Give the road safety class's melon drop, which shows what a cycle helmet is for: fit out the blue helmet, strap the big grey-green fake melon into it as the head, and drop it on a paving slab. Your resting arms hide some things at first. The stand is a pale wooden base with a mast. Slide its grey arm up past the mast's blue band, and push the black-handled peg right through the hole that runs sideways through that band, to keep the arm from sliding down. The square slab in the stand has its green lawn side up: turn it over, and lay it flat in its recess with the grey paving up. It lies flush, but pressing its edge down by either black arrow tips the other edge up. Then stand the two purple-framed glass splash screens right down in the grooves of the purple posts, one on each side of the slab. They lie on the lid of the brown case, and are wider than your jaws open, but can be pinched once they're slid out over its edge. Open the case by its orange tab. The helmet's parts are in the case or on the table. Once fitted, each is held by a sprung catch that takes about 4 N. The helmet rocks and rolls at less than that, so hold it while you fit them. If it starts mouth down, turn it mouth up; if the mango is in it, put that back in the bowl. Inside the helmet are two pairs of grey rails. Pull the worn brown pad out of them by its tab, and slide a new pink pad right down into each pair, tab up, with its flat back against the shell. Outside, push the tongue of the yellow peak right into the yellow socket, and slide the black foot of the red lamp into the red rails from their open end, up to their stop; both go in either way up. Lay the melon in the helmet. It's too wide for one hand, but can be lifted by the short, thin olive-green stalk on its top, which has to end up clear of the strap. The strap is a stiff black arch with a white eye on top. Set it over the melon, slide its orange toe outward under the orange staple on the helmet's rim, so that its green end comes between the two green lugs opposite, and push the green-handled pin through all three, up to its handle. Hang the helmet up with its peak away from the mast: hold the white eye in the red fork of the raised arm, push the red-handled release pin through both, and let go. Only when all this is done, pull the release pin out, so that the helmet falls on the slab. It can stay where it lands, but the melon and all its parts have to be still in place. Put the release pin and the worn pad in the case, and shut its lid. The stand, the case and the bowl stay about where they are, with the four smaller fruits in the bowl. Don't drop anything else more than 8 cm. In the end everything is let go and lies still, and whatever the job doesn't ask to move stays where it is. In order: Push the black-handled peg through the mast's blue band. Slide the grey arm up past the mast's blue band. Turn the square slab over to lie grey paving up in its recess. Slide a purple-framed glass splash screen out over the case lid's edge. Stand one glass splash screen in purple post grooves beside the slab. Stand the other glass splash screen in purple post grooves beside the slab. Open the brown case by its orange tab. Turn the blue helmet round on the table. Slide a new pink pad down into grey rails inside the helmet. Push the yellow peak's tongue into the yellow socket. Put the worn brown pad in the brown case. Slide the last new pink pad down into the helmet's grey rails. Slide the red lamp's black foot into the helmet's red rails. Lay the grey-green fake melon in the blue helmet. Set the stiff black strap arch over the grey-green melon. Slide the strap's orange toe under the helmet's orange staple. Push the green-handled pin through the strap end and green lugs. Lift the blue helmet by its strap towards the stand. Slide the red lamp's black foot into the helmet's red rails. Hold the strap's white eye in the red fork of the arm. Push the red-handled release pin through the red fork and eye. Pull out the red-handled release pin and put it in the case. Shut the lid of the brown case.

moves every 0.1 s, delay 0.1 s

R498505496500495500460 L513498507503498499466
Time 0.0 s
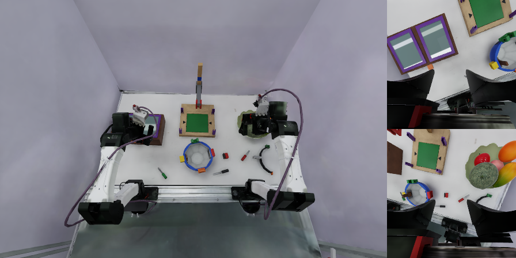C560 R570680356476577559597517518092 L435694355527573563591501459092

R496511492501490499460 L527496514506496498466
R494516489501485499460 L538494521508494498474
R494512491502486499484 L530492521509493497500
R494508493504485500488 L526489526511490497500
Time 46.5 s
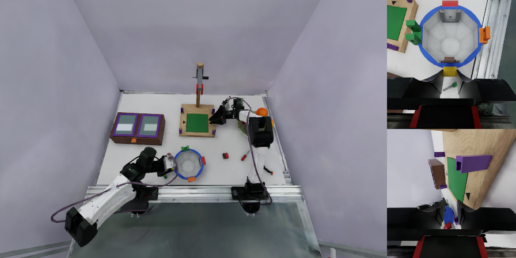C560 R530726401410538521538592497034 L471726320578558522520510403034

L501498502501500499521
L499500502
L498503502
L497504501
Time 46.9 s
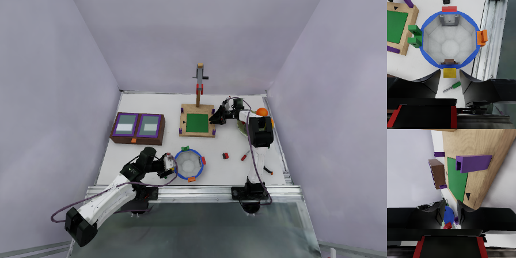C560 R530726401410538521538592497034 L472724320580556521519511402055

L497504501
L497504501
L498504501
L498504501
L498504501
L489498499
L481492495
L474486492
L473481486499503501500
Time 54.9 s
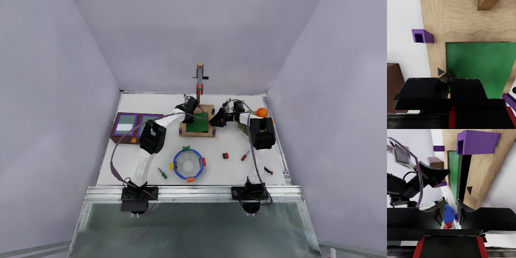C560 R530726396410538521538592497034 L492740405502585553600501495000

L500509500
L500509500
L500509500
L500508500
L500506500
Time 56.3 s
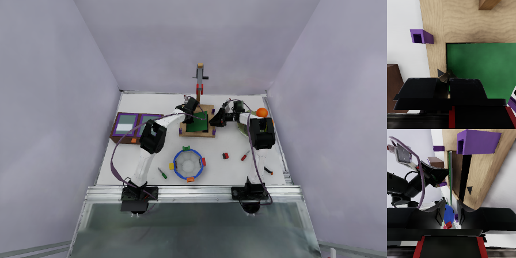C560 R529726396410538520538592496034 L492741406502585553600501495000

R488505503 L500504499
R490504505 L500504499
R491504506 L500504499
R493504505 L500504499
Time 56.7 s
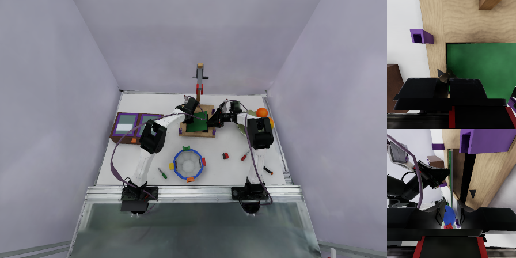C560 R525727396409538519538592496034 L492741406502585553600501495000

R494504505 L500504499
R494504505 L500504499
R493504505 L500504499
R491504505 L500504499
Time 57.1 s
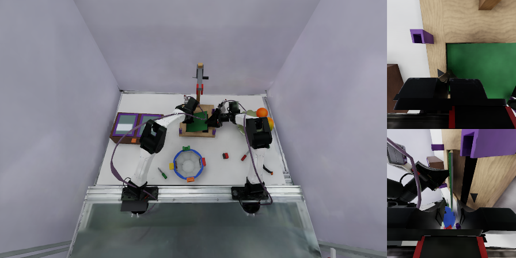C560 R523728397410538519538592496034 L492741406502585553600501495000

R493503505 L500504499
R496502505 L500504499
R499500505 L500504499
R501499506 L500504499
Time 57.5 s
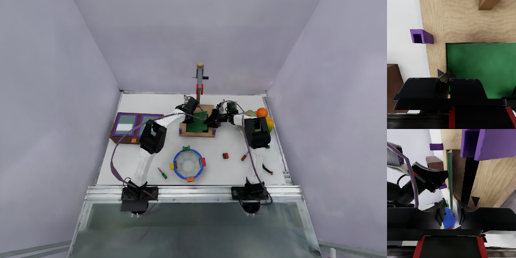C560 R521729397410538519538592496034 L492741406502585553600501495000

R501499505 L500504499
R501499505 L500504499
R501500504 L500504499
R501500503 L500504499
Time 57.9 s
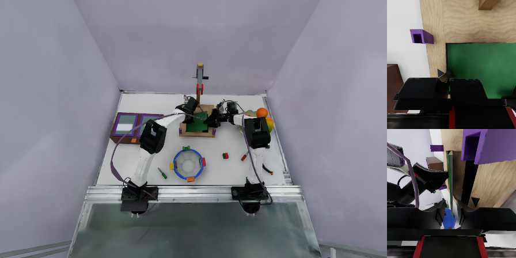C560 R521729397410538520538592496034 L492741406502585553600501495000

R501500502 L500504499
L500504499
L500504499
L500504499
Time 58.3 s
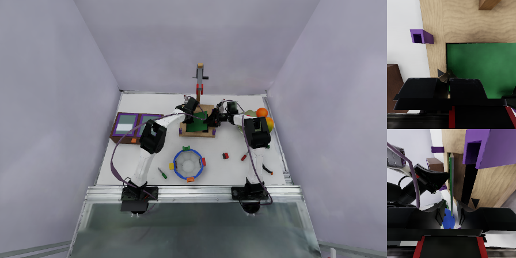C560 R521729398410538521538592497034 L492741406502585553600501495000

R501500500500500500466 L500504499
R500500500500500500466 L500504499
R500500499500500500478 L500504499
R500499499500499500495 L500504498
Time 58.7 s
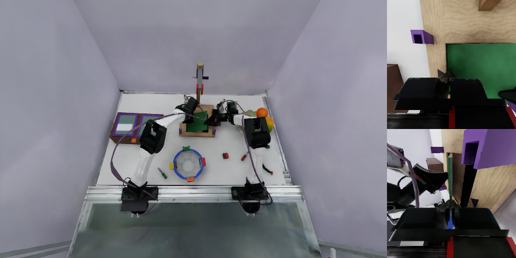C560 R521730398410538521538592497006 L492741406502584553600501495000

R500499499500500500495 L500504498
R500499499500500500495 L500504498
L500504498
L500504498
L500504498
L500504498
L500504498
L500504498
L500504498
L500504498
L493493490
L486483483
L485481481
L480471475497501500500
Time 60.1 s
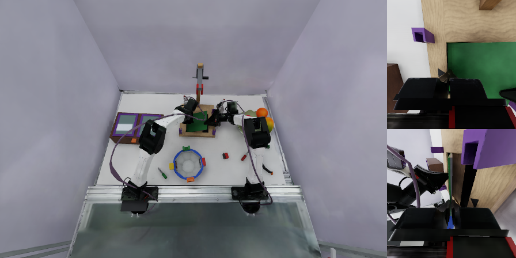C560 R521730398410538521538592497006 L492741404502584554600500495000

L477459473
L476458475
L475456486498506498540
L475459498498511493540
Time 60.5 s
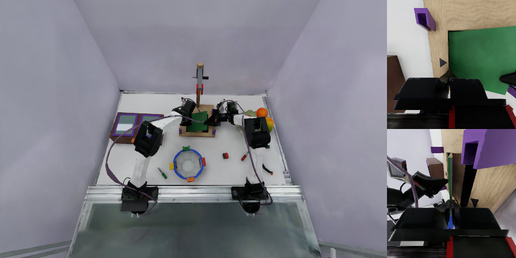C560 R521730398410538521538592497006 L490738398506586551600497494003

R504493500 L479462508499515487540
R507488499 L483460511499518482522
R508473497501499499495 L492457510501520481519
R509459495 L501454508503520480511
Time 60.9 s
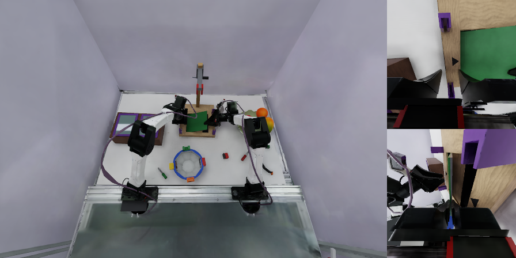C560 R521729398410539521539592496006 L481736400516588545599488488053

R509447494503498498495 L506451508504520481500
R506440488506495497494 L507449510505519481500
R501438482510493495495 L505447513506518481500
R499442478512492493495 L503450513505517482500
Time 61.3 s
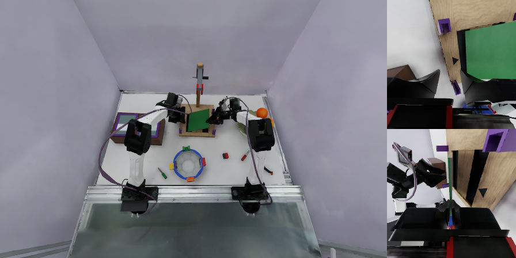C560 R524717395412543521543590497006 L480732402537584538592471474059

R498447474514492490495 L502459507504514486500
R496450473515491488495 L504469502503511491500
R494453471515491487495 L506477497502508494500
R494453471515491487495 L506478497502507496500
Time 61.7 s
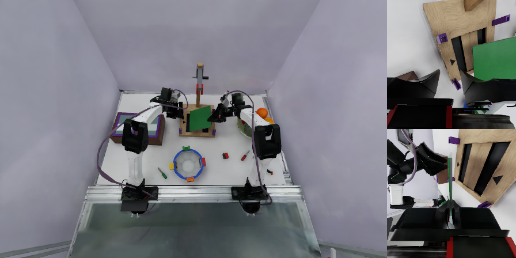C560 R524706389415549521551585507006 L479727405547580537587463468059

R495453471516491487495 L505477499503505496500
R497455472515491487495 L504477500503505497500
R497455472516491486495 L504479502504504497500
R497455471516491486495 L502482502503502498500
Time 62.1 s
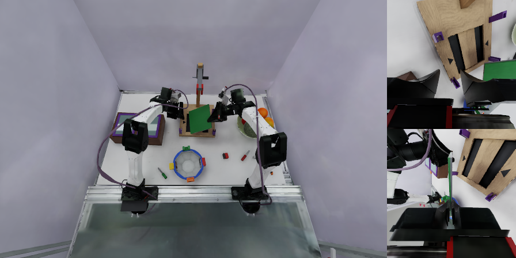C560 R522694380421557522561576521006 L480726404550579534585461465059

R498457472515492487495 L501487501503501499500
R498459473517491485495 L499491500
R498460474518491483495 L499492500
R498465477520490481495 L499492501
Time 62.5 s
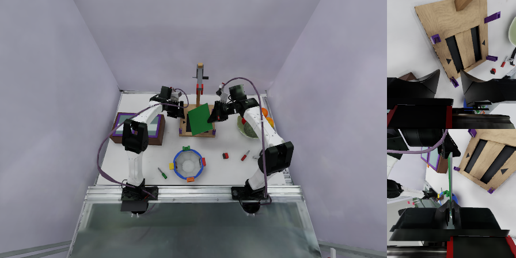C560 R520683372427564524568564535006 L480724404552579534584461463059

R498469480521490480495 L499492501
R500476484521490479495 L499495501
R502480489522491478495 L499498500
R502484493522491478495 L499502500
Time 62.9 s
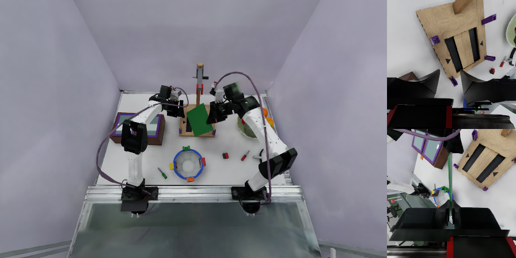C560 R518675365437573528574544552006 L480721405552578536584461462059

R503486496523491479495 L499504500
R503487499524491479495 L499504500
R503486502525491480495 L499504500
R502486505526491480495 L499504500
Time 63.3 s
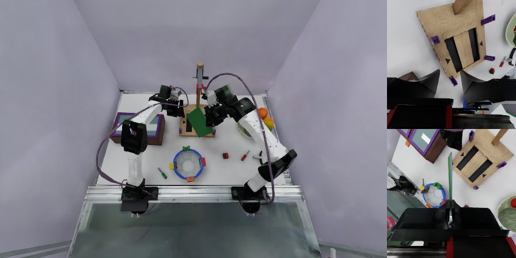C560 R517676361450580534574519564006 L480721405552577536584461462059

R501486508527491481495 L499504500
R501487511527491481495 L499504500
R501490513527491481495 L499503500
R500496517527491480495 L500502501
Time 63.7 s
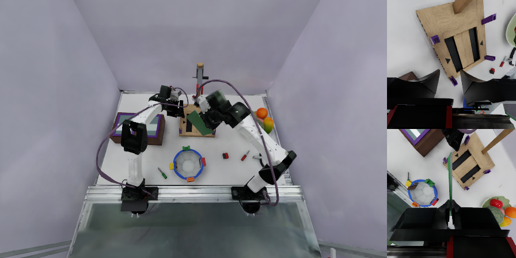C560 R516676359461581544567493574006 L480722404552578535584461462059

R499500521527491480495
R497503525527492481495
R496503529528492482495
R495505534529492482495
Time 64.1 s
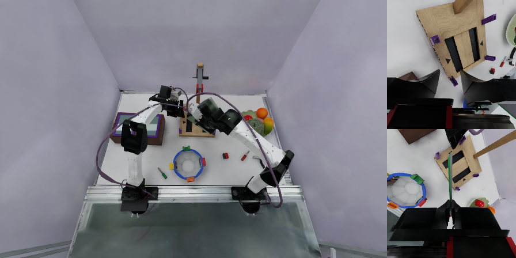C560 R516682361473580554552464577006 L480722404552577536584461462059

R494506538529491483495
R493509542529492484495
R492511545529492485495
R491503539525494489495
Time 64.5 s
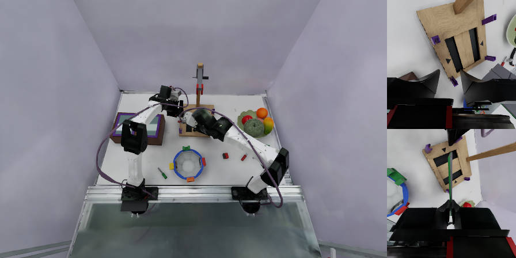C560 R516691367481574564537445575006 L480722405552578536584461462059

R489505540525494489495
R488508542525494488495
R489509538522495489495
R490516538521495487495
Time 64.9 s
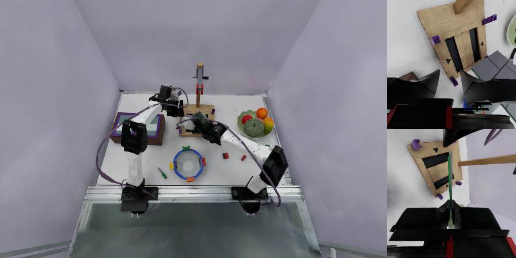C560 R515698375483565574524430567006 L480722405552578536584461462059

R491515540523495487495
R492508536521496491495
R493511531519497492495
R495508528517499495495
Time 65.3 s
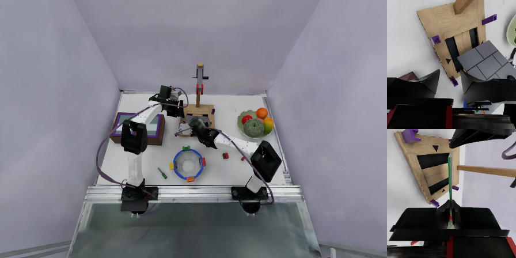C560 R513708381484559579507421561006 L480722405552578536584461462059

R497507527517500496495
R499503523514502498495
R501502519512503499495
R501499515510504501495
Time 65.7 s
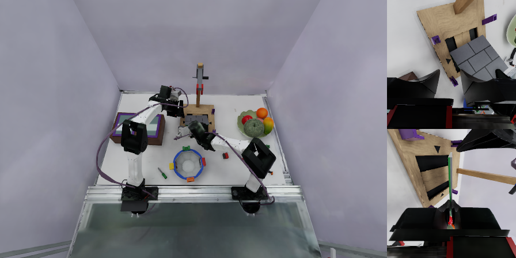C560 R512715385484554583500416555006 L480722405552578536584461462059

R502500514509504502495
R503503512507504501495
R503504511507504500495
R503503511506504500495
